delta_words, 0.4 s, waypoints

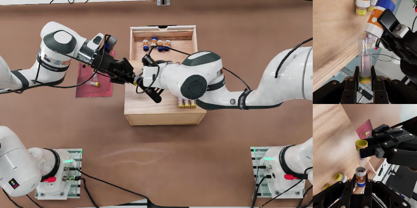R -53 756 419, -41 72 56, -61 -67 42, 28. L -102 740 345, 83 43 -35, 52 -83 20, 21. Camera 1046, -3 95 32, 100 3 0

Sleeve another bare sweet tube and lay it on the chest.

R tipaway 0 close 28 L right 18 down 6 away 18 cw 1 close 21
